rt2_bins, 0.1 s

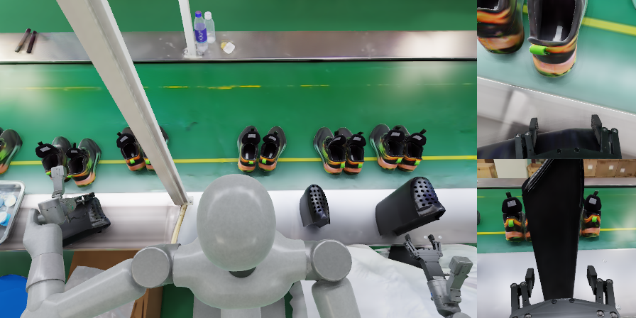R 82 -604 231, 97 -6 -22, -5 -100 5, 69. L 313 646 79, 53 16 -84, 28 -96 -1, 70. Camera -106 14 1185, 47 -2 -88, -2 -100 1

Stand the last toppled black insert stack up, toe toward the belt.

0 128 128 128 128 128 128 0 123 120 128 128 127 112 0
